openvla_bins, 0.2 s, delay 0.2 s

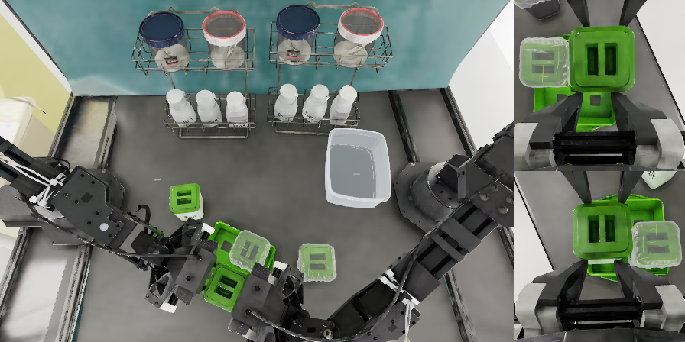R -19 239 518, -61 10 79, 40 -82 41, 30. L -93 203 544, 51 55 66, -40 83 -38, 33. Camera 701, -1 -45 -89

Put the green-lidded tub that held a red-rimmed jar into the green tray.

128 128 128 128 128 127 117 128 129 129 128 128 128 130
